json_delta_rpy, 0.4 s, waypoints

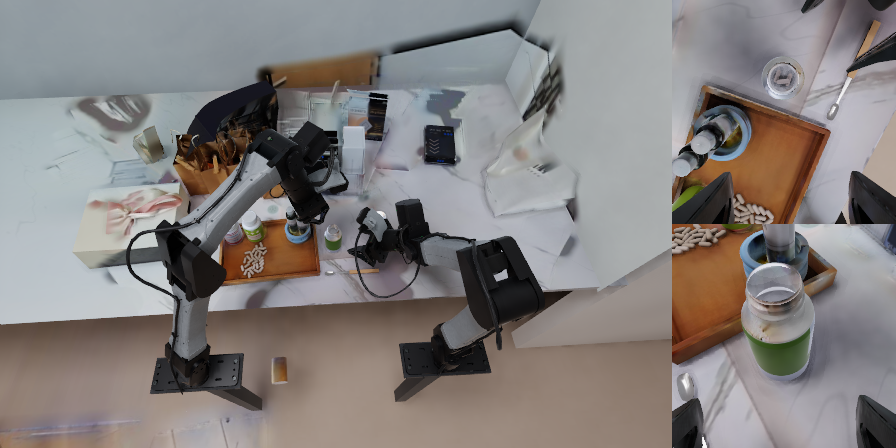R 303 -110 82, 36 76 -55, 89 -45 -4, 75. L 311 1 225, 10 -24 -97, -91 -41 0, 59. Camera -174 -28 923, 54 -3 -84, -6 -100 0

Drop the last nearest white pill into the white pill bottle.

{"right": {"position": {"x": 0.7, "y": 1.8, "z": 8.9}, "rotation": {"roll": -0.8, "pitch": -1.2, "yaw": 0.7}}}
